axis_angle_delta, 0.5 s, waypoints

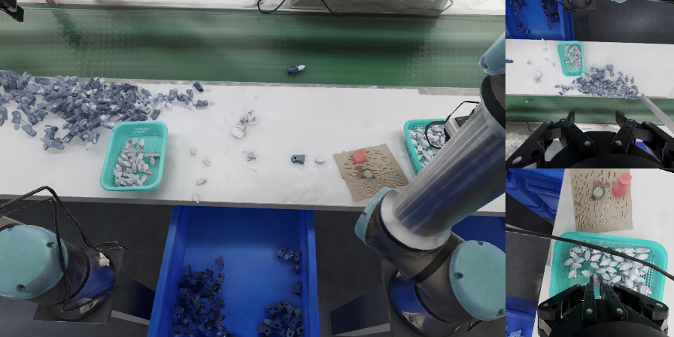R 353 -525 40, 0 0 -100, 98 20 0, 13. L 368 455 425, 47 2 -88, -2 100 1, 88. Camera -118 -16 750, 51 3 -86, 4 -100 -1

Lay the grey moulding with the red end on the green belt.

right position: 0.0 0.0 3.1; rotation: -0.94 -0.28 0.21 0.1; gripper: 6.0
